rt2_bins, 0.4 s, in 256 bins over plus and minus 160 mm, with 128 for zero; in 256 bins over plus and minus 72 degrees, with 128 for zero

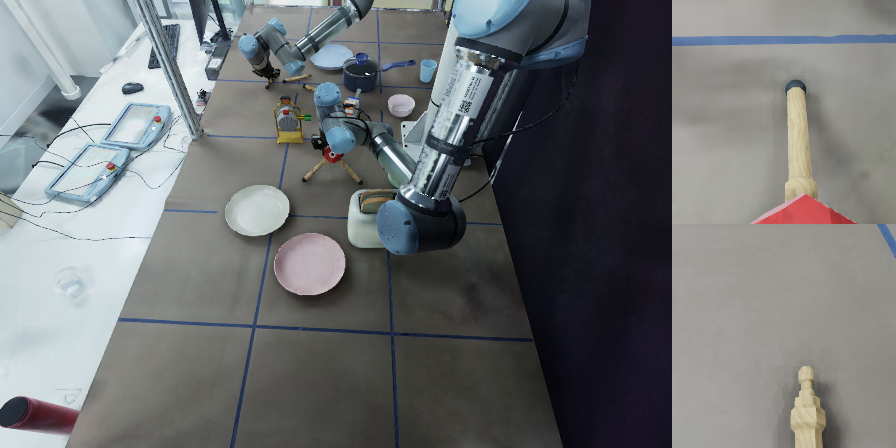R 727 -401 26, -10 -56 -82, -99 17 0, 15. L 408 172 101, -5 -25 -97, -100 5 3, 65. Camera 371 1121 1008, 1 -57 -82, -100 -4 1

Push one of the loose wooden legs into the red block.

0 122 146 206 138 136 131 255 118 103 162 122 110 101 185
